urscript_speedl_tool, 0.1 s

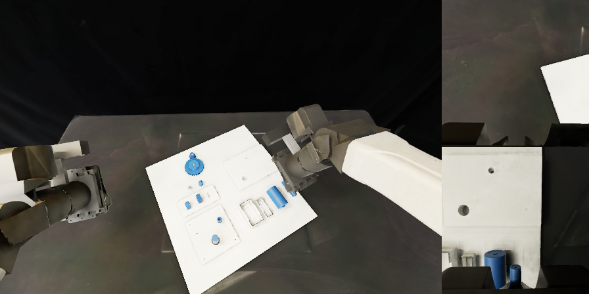R 185 488 191, -13 97 22, 88 1 48, 11. L -284 441 137, -13 82 56, 98 0 22, 21. Camera 553, -1 83 56, 100 1 0

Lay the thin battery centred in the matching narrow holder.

speedl(in_tool([0.005, -0.188, 0.010, 0.01, -0.10, -0.09]), a=5) # right
rq_move(255) # right
speedl(in_tool([0.000, 0.000, 0.000, 0.00, 0.00, 0.00]), a=5) # left
rq_move(180) # left
